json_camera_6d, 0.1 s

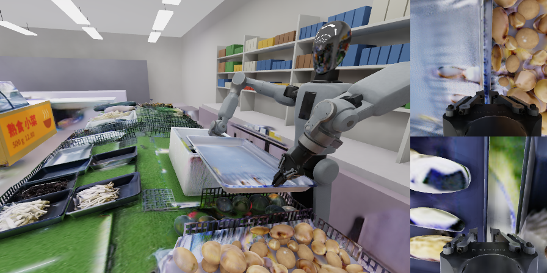R -21 185 1391, -40 86 32, 29 45 -85, 23. L 243 170 682, -40 78 48, 19 59 -79, 10. Camera 593, 0 -96 -29
{"right": {"position": [-0.021, 0.185, 1.391], "rotation": [0.871, 0.245, 0.426, 0.289, 0.446, -0.847], "gripper": 0.023}, "left": {"position": [0.243, 0.170, 0.682], "rotation": [0.895, 0.225, 0.386, 0.191, 0.588, -0.786], "gripper": 0.010}}

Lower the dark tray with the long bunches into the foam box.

{"right": {"position": [-0.020, 0.182, 1.390], "rotation": [0.872, 0.245, 0.423, 0.287, 0.444, -0.849], "gripper": 0.024}, "left": {"position": [0.243, 0.170, 0.682], "rotation": [0.895, 0.224, 0.386, 0.191, 0.588, -0.786], "gripper": 0.000}}
